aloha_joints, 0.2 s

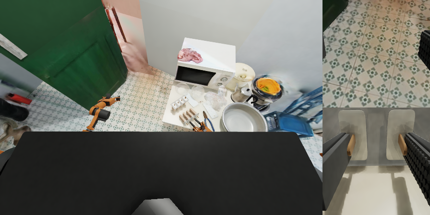R joints 85 -87 -69 -40 110 56 -142, 353 -274 36, 79 50 -35, 53 -84 -1, 44. L joints -79 -88 104 -100 16 45 -19, 538 398 138, 71 1 -70, -1 -100 -3, 73. Torso joints 110. Base. Camera 59 -2 947, 42 0 -91, 0 -100 0
[-1.377, -1.542, 1.813, -1.746, 0.282, 0.794, -0.330, 1.00, 1.482, -1.518, -1.199, -0.693, 1.920, 0.978, -2.471, 0.61, 0.110, 0.000, 0.000, 0.000]

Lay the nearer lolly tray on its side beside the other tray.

[-1.377, -1.542, 1.813, -1.746, 0.282, 0.794, -0.330, 1.00, 1.483, -1.518, -1.199, -0.694, 1.921, 0.979, -2.471, 0.86, 0.110, 0.000, 0.000, 0.000]
